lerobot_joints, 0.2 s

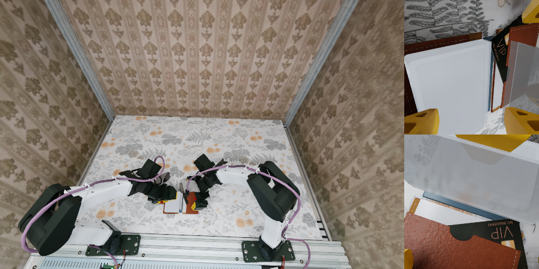R joints 40 105 58 -25 -34 -61, 199 12 27, -21 58 -79, 94 34 0, 92. L joints -34 78 34 -26 30 -36, 180 103 39, 0 -58 -82, 1 -82 58, 48. Camera -116 -40 837, 65 1 -76, 3 -100 1
{"right_j1.pos": 39.9, "right_j2.pos": 104.9, "right_j3.pos": 58.1, "right_j4.pos": -25.3, "right_j5.pos": -33.7, "right_j6.pos": -60.8, "right_grip.pos": 98, "left_j1.pos": -33.8, "left_j2.pos": 78.3, "left_j3.pos": 34.3, "left_j4.pos": -25.8, "left_j5.pos": 29.7, "left_j6.pos": -36.2, "left_grip.pos": 51}

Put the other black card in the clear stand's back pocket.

{"right_j1.pos": 39.5, "right_j2.pos": 105.5, "right_j3.pos": 57.0, "right_j4.pos": -24.1, "right_j5.pos": -33.8, "right_j6.pos": -61.3, "right_grip.pos": 100, "left_j1.pos": -33.9, "left_j2.pos": 78.2, "left_j3.pos": 34.3, "left_j4.pos": -26.8, "left_j5.pos": 28.9, "left_j6.pos": -36.5, "left_grip.pos": 52}
